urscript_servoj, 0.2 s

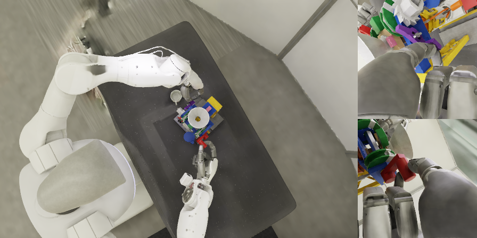R joints 85 -61 -13 104 16 -2 12, 496 -84 306, 14 92 36, -70 -16 70, 16, tips -45 -86 192, -43 -108 192, -23 -77 97, -4 -81 91, 15 -88 82. L joints 128 -22 -51 68 -14 31 -17, 556 100 282, -32 -40 -86, 89 19 -42, 0, tips -37 93 189, -37 99 188, -21 75 100, -1 76 94, 18 83 84. Camera 385 -87 1322, 8 14 -99, 87 -50 0
servoj([1.4827, -1.0703, -0.2196, 1.8188, 0.2828, -0.0430, 0.2018]) # right
rq_move(213) # right
set_thumb([-0.045, -0.086, 0.192]) # right
set_index([-0.043, -0.108, 0.192]) # right
set_middle([-0.023, -0.077, 0.097]) # right
set_ring([-0.004, -0.081, 0.091]) # right
set_little([0.015, -0.088, 0.082]) # right
servoj([2.2362, -0.3876, -0.8899, 1.1911, -0.2362, 0.5494, -0.2923]) # left
rq_move(255) # left
set_thumb([-0.037, 0.093, 0.189]) # left
set_index([-0.037, 0.099, 0.188]) # left
set_middle([-0.021, 0.075, 0.100]) # left
set_ring([-0.001, 0.076, 0.094]) # left
set_little([0.018, 0.083, 0.084]) # left

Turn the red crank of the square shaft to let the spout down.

servoj([1.4950, -1.0596, -0.2105, 1.8048, 0.2944, -0.0422, 0.1853]) # right
rq_move(233) # right
set_thumb([-0.045, -0.085, 0.192]) # right
